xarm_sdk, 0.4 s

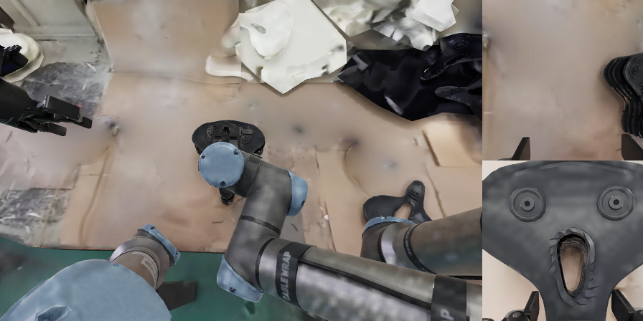R 365 37 124, 41 6 -91, 2 -100 -6, 71. L 372 370 308, 20 -35 -91, 0 -93 36, 86. Camera 72 -33 753, 45 4 -89, 3 -100 -3
right.set_servo_cartesian([365.3, 37.3, 123.9, -176.0, -24.2, -0.8])
right.set_gripper_position(690)
left.set_servo_cartesian([372.1, 370.3, 308.1, 158.6, -11.0, 4.0])
left.set_gripper_position(834)

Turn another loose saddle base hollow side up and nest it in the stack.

right.set_servo_cartesian([365.6, 36.1, 122.2, -176.2, -24.2, -0.8])
right.set_gripper_position(838)
left.set_servo_cartesian([372.1, 370.2, 308.0, 158.6, -10.9, 4.1])
left.set_gripper_position(830)
